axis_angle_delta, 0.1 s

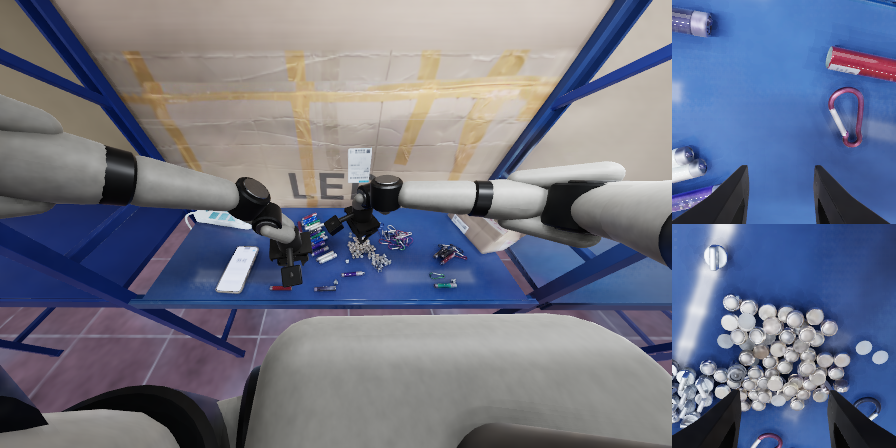R 450 -18 64, 1 0 -100, 92 40 0, 42. L 352 170 65, 1 -1 -100, -19 98 -1, 31. Base. Camera 67 59 532, 68 -1 -73, -1 -100 0

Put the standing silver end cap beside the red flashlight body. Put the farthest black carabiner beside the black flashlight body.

right position: 1.8 -1.5 -0.1; rotation: -0.03 -0.03 -1.00 5.2; gripper: 4.2
left position: 0.9 -2.5 0.0; rotation: 0.10 0.02 -0.99 3.3; gripper: 3.2
base: 0.0 0.0 0.0
